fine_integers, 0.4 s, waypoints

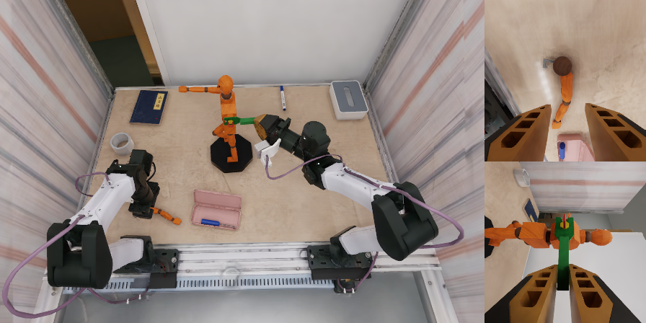R 336 -52 281, 61 79 0, -1 0 100, 14. L 169 305 59, 4 6 -100, 99 -14 3, 46. Camera -171 4 939, 50 -1 -87, -2 -100 0
33613,-5231,28085,6253,18379,18406,1361,16908,30514,5894,-23548,-20388,-1077,4590

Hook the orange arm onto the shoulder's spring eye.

33732,-5425,28075,6301,18353,18374,0,16868,30782,1548,-23399,-20357,-756,4570
